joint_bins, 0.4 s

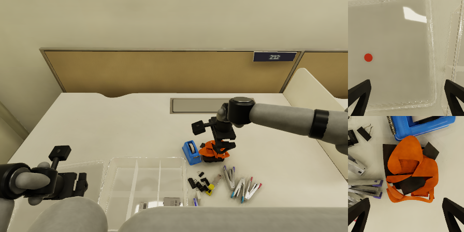R joints -45 39 -66 -106 -22 51 -68, 469 -110 111, 0 0 -100, 100 7 0, 88. L joints 46 43 57 -146 65 86 3, 287 383 118, 35 4 -94, 7 -100 -1, 89. Torso joints 681. Base. Camera 65 60 653, 71 0 -70, 0 -100 0

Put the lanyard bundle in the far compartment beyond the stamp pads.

132 124 128 135 126 127 130 255 128 128 128 128 128 128 128 253 128 128 128 128
